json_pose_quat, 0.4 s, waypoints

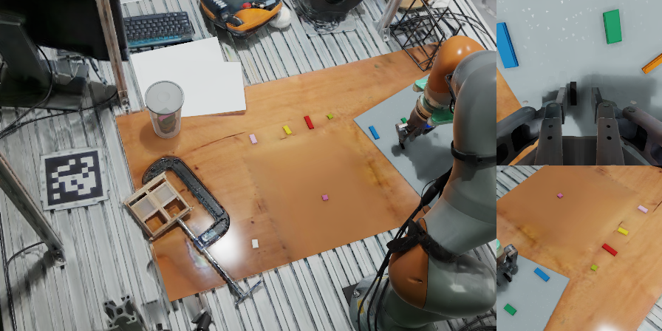R 459 -287 35, 0 0 -100, -10 -99 0, 30. Camera -76 569 1345, 40 -23 -89, -32 -94 10
{"arm": {"position": [0.459, -0.287, 0.035], "rotation": [0.001, -0.999, 0.051, -0.002], "gripper": 0.030}}

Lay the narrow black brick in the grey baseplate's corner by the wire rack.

{"arm": {"position": [0.452, -0.281, 0.033], "rotation": [-0.001, -0.999, 0.051, -0.002]}}
